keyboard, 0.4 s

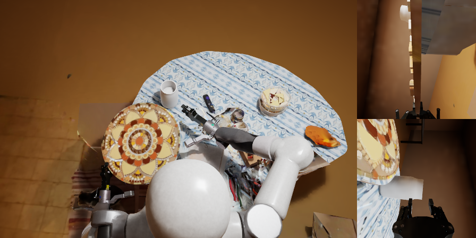R 38 1151 541, -75 11 65, -11 -99 5, 39. L -380 1357 307, -1 -10 99, 23 97 10, 6. Camera 1320, 1 92 39, 100 -1 0

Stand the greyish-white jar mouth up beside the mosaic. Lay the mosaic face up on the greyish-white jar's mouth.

R> f41 s15 i5 q10 l5 L> x6
